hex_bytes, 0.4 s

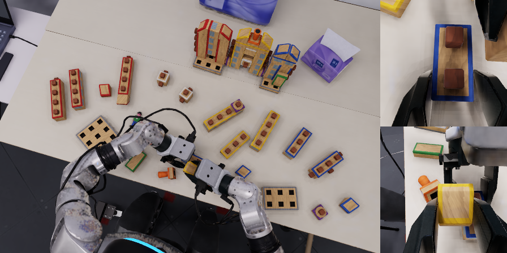R 3 784 116, -76 51 41, 47 -1 88, 31. L -5 842 152, 61 73 -30, -43 -1 -90, 40. Camera 857, 0 96 29, 100 0 0

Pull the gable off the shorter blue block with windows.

6B77038E27B77FB825FFF84681463586C8327A7851
